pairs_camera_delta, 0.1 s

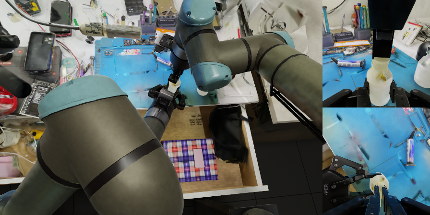R 53 -109 742, -8 29 95, 43 -85 30, 7. L 45 -77 808, 33 -61 72, 92 39 -8, 35. Camera 776, 6 -32 -94

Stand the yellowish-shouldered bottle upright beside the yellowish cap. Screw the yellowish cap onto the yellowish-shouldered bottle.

R: position x=+0 y=+0 z=+1 rotation rx=+0.1 ry=+0.0 rz=+0.0 grip=-5 | L: position x=-1 y=+2 z=+4 rotation rx=-0.5 ry=-0.4 rz=+0.2 grip=-35
